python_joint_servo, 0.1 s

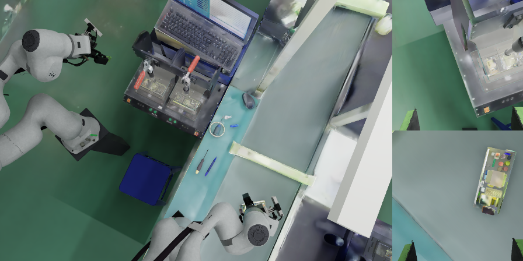R joints -13 -40 -10 -164 -4 136 3, 344 -510 238, 21 -1 -98, -34 -94 -6, 88. L joints 6 -63 5 -161 0 126 9, 348 438 386, 47 0 -88, 2 -100 1, 87. Camera 274 -223 1441, 11 12 -99, 71 -70 0
right.servo_j([-0.219, -0.693, -0.172, -2.862, -0.071, 2.370, 0.051])
right.gripper.move(0.088)
left.servo_j([0.107, -1.092, 0.088, -2.810, -0.001, 2.195, 0.153])
left.gripper.move(0.087)

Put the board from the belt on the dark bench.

right.servo_j([-0.276, -0.331, -0.197, -2.764, -0.080, 2.485, 0.145])
